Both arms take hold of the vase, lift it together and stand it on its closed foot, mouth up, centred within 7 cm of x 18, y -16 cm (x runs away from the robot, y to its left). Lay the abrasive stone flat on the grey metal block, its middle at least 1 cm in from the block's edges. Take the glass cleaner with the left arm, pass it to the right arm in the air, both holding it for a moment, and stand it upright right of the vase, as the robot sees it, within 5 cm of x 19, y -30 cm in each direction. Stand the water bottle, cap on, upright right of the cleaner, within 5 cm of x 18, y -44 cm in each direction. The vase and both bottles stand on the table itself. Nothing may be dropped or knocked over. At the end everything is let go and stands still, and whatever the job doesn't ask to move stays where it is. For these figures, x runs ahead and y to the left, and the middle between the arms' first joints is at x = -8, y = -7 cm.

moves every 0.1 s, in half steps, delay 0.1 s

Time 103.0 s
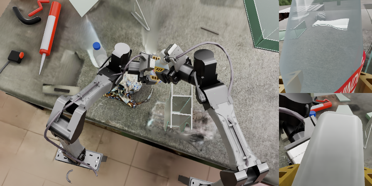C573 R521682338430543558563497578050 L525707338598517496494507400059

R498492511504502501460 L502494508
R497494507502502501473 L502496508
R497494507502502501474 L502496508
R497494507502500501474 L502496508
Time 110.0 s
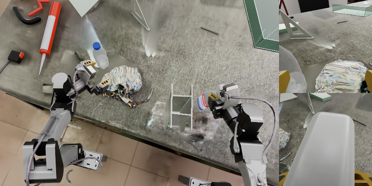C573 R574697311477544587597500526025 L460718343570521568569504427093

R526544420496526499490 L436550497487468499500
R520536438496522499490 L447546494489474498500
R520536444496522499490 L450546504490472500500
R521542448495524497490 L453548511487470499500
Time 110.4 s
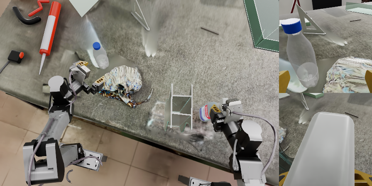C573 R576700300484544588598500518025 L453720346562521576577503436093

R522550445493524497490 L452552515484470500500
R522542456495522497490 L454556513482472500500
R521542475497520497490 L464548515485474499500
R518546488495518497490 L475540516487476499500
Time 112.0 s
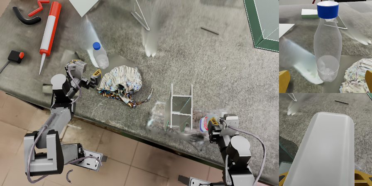C573 R578712291496546589600500504025 L446726353543527586590500456093

R510516498 L498520492
R510516498 L498518492
R508516498 L498516492
R510516498 L498516492
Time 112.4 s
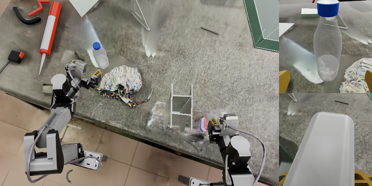C573 R578712291497546589600500504025 L446726353543527586590499456093

R510516498 L498516492
R510516498 L498516492
R508516498 L498516492
R510516498 L498516492
R508512498 L498514492
R506510501 L498514492
R506510501 L498514492
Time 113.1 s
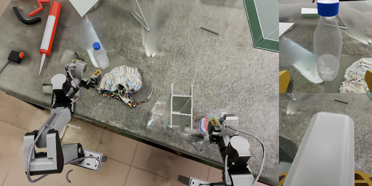C573 R578713291497547588600500503025 L446726353543528586590499456093

R506510499 L498514492
R506510499 L498514492
R506510499 L498514492
R506510499 L500514492
R506510499 L501510494
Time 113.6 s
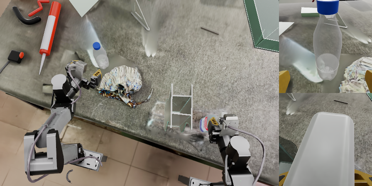C573 R578713291497546589600500503025 L446727353543528586590499456093

R506510499 L499504496
R506508499 L498502499
R504504499 L500502498
hold
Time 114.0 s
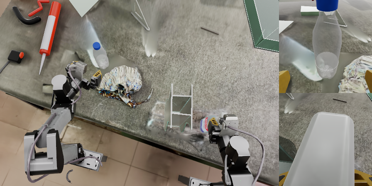C573 R579714291499547588600499502025 L446728352543529586590499456093

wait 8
R500502500500500500540 L508502517504500499500
R500502500500500500540 L517504535509500496500
R500490490498500500535 L528512557513500493500
R501484477494500499507 L536512572512500491500
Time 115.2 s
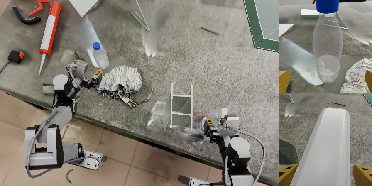C573 R579712291499545589600499501067 L448729356543524587589500455093

R499480480 L529502563511498493500
R498446476 L523488562513496493500
R498432466 L523482562517496492500
R499428463 L523486562515498492500
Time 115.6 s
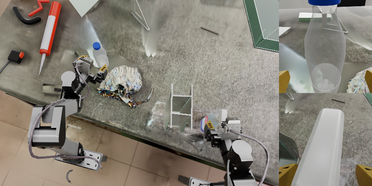C573 R579710286500548588600498501070 L452732363544519588589499455093

R496418466504494493500 L518490551511498495500
R492416467502490483500 L514486542509498496500
R492428473501488479500 L513482536512498497500
R480426492500482490500 L510482526510500498500
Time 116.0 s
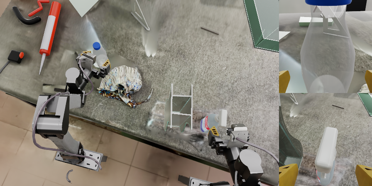C573 R578695279498545589600494505070 L454733370544514589590499456093

R467430508495476503500 L509484520506500499500
R461442516492474510500 L506482517506500499500
R446458533490464517500 L506480517506500499460
R443466544489460523500 L506482515506500499460
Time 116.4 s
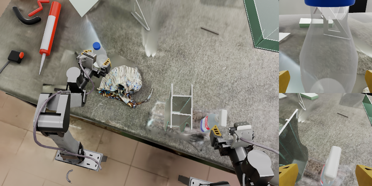C573 R574684281489545589599496514070 L454733370544514589590498456073

R450478539490464519500 L506482515506500499460
R447486545493460514500 L506482515506500501460
R445480554498456511500 L506482515506500501460
R451478555500460508500 L506482515506500501460
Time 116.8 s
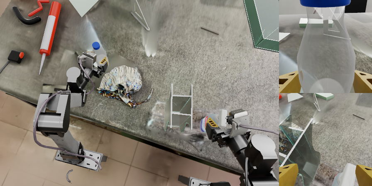C573 R569681288474547585596503528070 L454733370544514589590498456059

R447484556500456502500 L506482515506500499490
R446484560501454498500 L506482515506500499490
R451474553505458497500 L506482515506500499490
R447474554506458499496 L506482515506500501490
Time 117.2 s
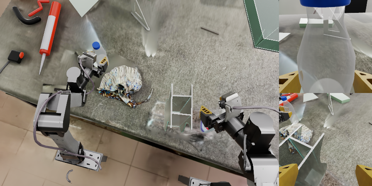C573 R562680300459547578589504545070 L454733371544514589590498456059

R441472555506456499500 L505482513506500501490
R441472555506456501500 L505482513506500501490
R435476555505454503500 L505460513508500500490
R430478554503452505500 L505436513510500500490
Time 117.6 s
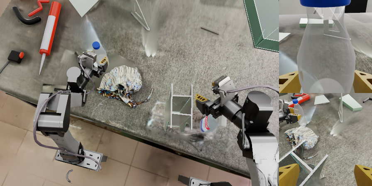C573 R555676311446545571580500561066 L455733371543514589590498456059

R432480549503454505500 L505422511512500499490
R429490548505454505500 L506394509518502498490
R425496549509454504500 L507366511524502498490
R429500546509458504500 L505352513531502499490
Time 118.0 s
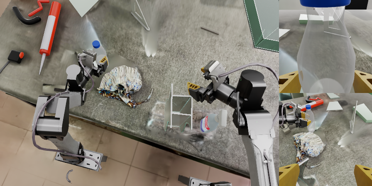C573 R548673321434542562568499573066 L454732371543519588590496457059

R435500540509462504500 L507338513534502498490
R442496534510466506500 L506344509531502499490
R453494526508472506500 L505364505526502498490
R467498510503480505500 L505370505526502498490
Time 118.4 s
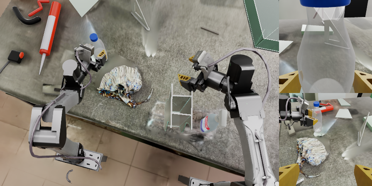C573 R540673328425538554557494582066 L454718372543513589590498457059

R478502501499486504500 L505380505524502498490
R483502498499488502500 L507414503518502500490
R485502497497490503500 L506438501516502498490
R485504499497490503500 L506456499512502499490
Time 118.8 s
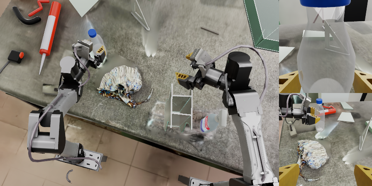C573 R538672329423537553554493584066 L455712373543511590590499457059

R485508499495490503500 L506464499508502500490
R487508499495490503500 L506470499508502500490
R487508499495490503500 L506474499508502500490
R487510499495492503500 L506476501508502498490
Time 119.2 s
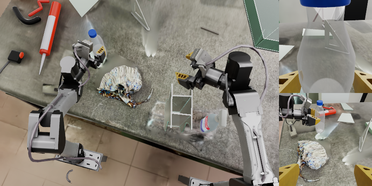C573 R538671329423536552554493584066 L455713373543513589590499457059

R488510501494492501500 L506482499506502499490
R488510501494492501500 L506488499504502499490
R488510501494492501500 L506490499
R488512501494492501500 L506488499
R488512501494492501500 L506490499
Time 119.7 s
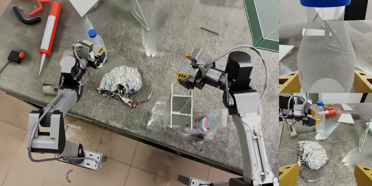C573 R538671329423536552554492584066 L455713373543513589590499457059

R488514501494492501500 L506488499
R488514501494492501500 L506488499
R488514501494492501500 L506488499
R488514501494492501500 L506488499
R488514501494492501500 L506488499
R489512498495492503500 L506490499
R493504497497494503500 L504490499
R495498497 L502492500
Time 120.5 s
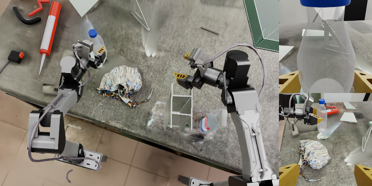C573 R536673330421537550551495586066 L455712373543512589590499457059

R498498499 L502492500
L502492500
L502492500
L502492500
L502492500
L502492500
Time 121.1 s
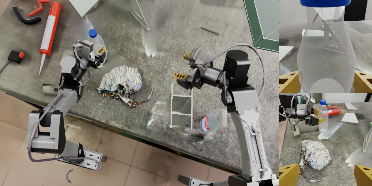C573 R536673329421537549551495586066 L455712373543512589590499457059

L502492500
L500494500
L500494500
L500494500
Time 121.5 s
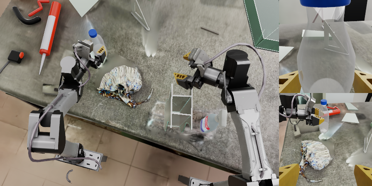C573 R536673329420536548550495586066 L455712373543512589590499456059

L500496500
L500496500
L500496500
L500496500
hold
hold
L500496500
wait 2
L516484498502510501490
L530470497503518503490
L557452490505534505490
L577424488512546505490
L590408481518552506490
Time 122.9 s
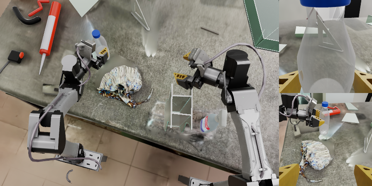C573 R536673329420536548550495586066 L461712372553516583585497447059

L592412472518552508490
L570430473516542506490
L568436467516542508490
L572438464516544508490
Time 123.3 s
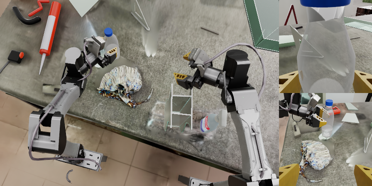C573 R536673329420537548550495586066 L473705369570515570571499429059

L561442469518536506490
L565444464518540506490
L569454461514542507490
L560458467514536505490
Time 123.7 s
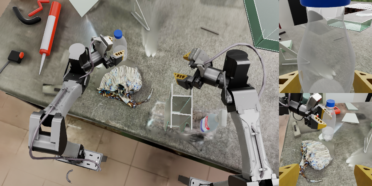C573 R536673329420537548550495586066 L484701364581516556556502417059

L565462464515540505490
L567474461512542507490
L558482468510536506490
L563486464510538508490
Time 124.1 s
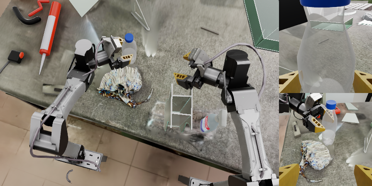C573 R536673329420537548550495586066 L493698358589516542542505409059

L567488461510540508490
L558486468512536505490
L561486463512540505490
L565486460510542506490
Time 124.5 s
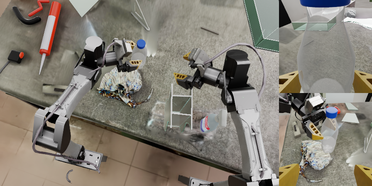C573 R536673329420537548550495586066 L502698352594520526525506403059

L562486465511538504490
L559486461513538501490
L553486465511534502490
L550488468509532502490
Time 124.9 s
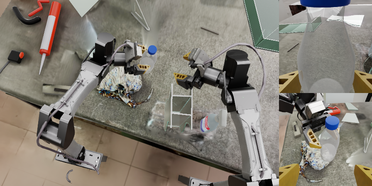C573 R536673329420537548550495586066 L513698346597524508506507400059

L543488471509528502490
L528488481510522500490
L523486484510520498490
L521488485507518496490
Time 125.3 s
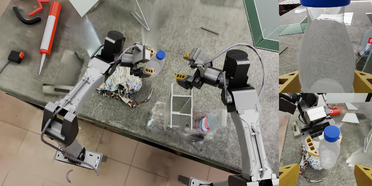C573 R536673329420537548550495586066 L518698342596527499497508400059

L521490485505518497490
L521492483503518497490
L519490485503516497490
L519490485503516497490
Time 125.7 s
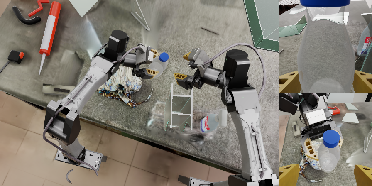C573 R536673329420537548550495586066 L521698340596528494492509401059

L519488485503516497490
L514490489503514497490
L508490492503512495490
L505490495501510496490
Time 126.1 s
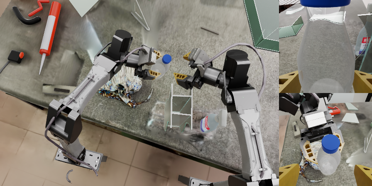C573 R536673329420537548550495586066 L523698339595528492489509401059

L505490495501510496490
L505490495501508496490
L503490495501508496490
L503490495501508496490
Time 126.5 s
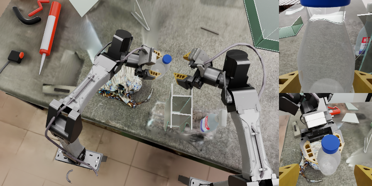C573 R536673329420537548550495586066 L523698339595528491488510401059

L505490495501508496490
L505490495501508496490
L503490495501508496490
L503490495501508496490
L503490495501508496490
L503490495501508496490
L503490495501508496490
L503492495501508496490
L501496496500506498490
hold
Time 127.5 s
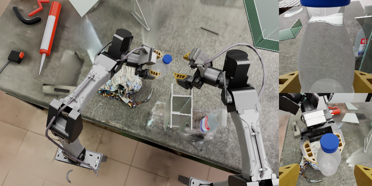C573 R536673329420537548550495586066 L524697339596527489485510402059

hold
hold
hold
hold
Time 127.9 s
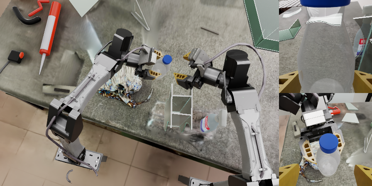C573 R536673329420537548550495586066 L524697338596527488485510402059

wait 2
R486506510
R474510519500502502500
R459518528
R456522529
